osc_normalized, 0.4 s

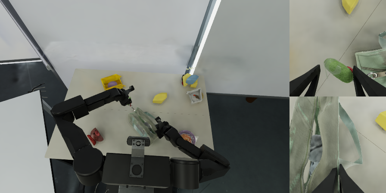R 320 -94 146, 52 50 -69, 70 -72 0, 3. L 495 111 181, 29 -42 -86, -83 -56 -1, 53. Camera -92 -28 1243, 50 2 -86, 7 -100 1

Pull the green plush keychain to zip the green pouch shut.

[0.000, 0.000, 0.000, 0.000, 0.000, 0.000, 1.00, -0.001, -0.002, -0.004, 0.005, -0.003, 0.002, 0.23]
